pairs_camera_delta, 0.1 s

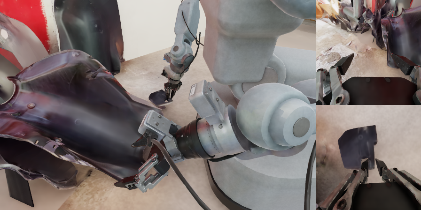R 62 -38 1235, -13 65 75, 86 -30 42, 23. L -69 122 476, -80 36 49, 22 -57 79, 101. Camera 750, 0 -82 -58

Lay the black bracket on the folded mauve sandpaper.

R: position x=+7 y=+11 z=+1 rotation rx=+0.0 ry=+0.1 rz=+0.1 grip=-23
